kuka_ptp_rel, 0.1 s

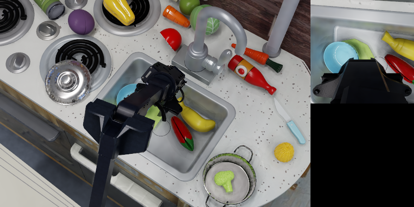R joints 12 32 16 22 40 -12, 333 107 53, 2 23 -97, 13 -97 -23, 29. Camera -22 -142 953, 36 25 -90, 57 -82 0

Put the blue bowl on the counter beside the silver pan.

GRIP(28.0)
